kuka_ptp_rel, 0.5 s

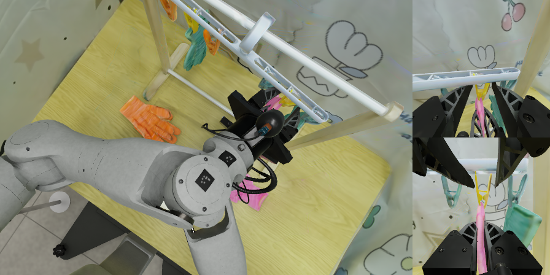R joints -68 -63 38 -102 36 -1 -54, 566 -87 248, 100 -4 2, -4 -99 -13, 5. L joints 41 -82 -33 -99 -72 40 67, 566 -96 318, 89 -22 -40, -26 -96 -7, 44. Camera 373 -38 800, 9 6 -99, 56 -83 0

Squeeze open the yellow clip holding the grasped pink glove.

R: PTP_REL {A1 0.04, A2 -0.42, A3 -0.16, A4 0.18, A5 -0.26, A6 0.00, A7 -0.18}
R: GRIP(0.0)
L: PTP_REL {A1 -1.71, A2 2.12, A3 1.09, A4 -0.70, A5 -3.19, A6 -1.05, A7 0.37}
L: GRIP(0.0)
